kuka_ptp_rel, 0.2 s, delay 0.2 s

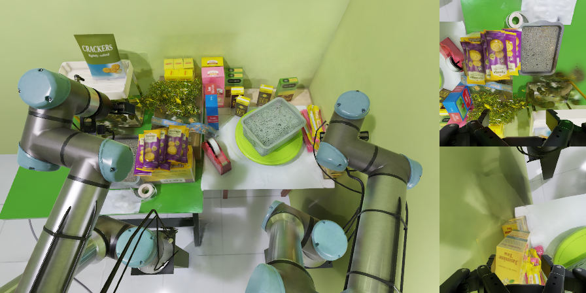R joints 61 -125 129 -111 -105 -20, 309 -402 276, 13 -36 -92, 22 92 -32, 73. L joints 71 -127 113 -104 -82 -15, 376 356 419, 48 -2 -88, 3 100 -1, 87. Camera -83 43 1013, 48 -1 -88, -3 -100 -1

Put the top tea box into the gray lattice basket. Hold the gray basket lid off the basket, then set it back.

R: PTP_REL {A1 -0.73, A2 0.39, A3 -0.56, A4 0.44, A5 0.68, A6 -0.27}
R: GRIP(74.2)
L: GRIP(87.6)
